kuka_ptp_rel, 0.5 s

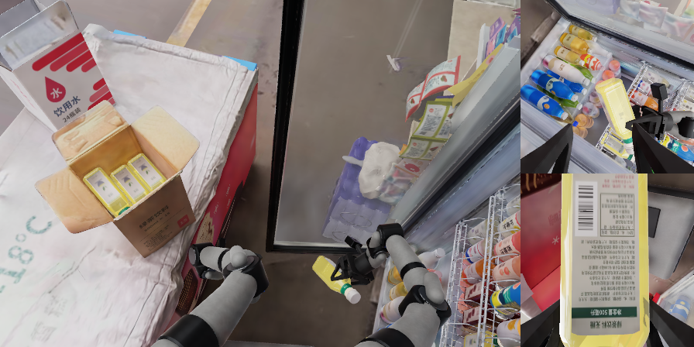R joints -41 37 -56 -55 63 73 -40, 340 -222 -48, -32 56 -76, -5 -82 -58, 58. L joints -50 -40 127 -70 -110 49 -91, 376 51 -40, 35 -82 -46, 45 -28 85, 49. Camera 32 31 1178, 48 2 -87, 6 -100 1

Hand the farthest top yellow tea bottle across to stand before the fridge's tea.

R: PTP_REL {A1 -11.82, A2 1.13, A3 -20.07, A4 -7.13, A5 -15.74, A6 3.12, A7 -4.71}
R: GRIP(18.2)
L: PTP_REL {A1 0.00, A2 0.06, A3 0.02, A4 0.06, A5 -0.02, A6 0.00, A7 0.01}
L: GRIP(48.0)
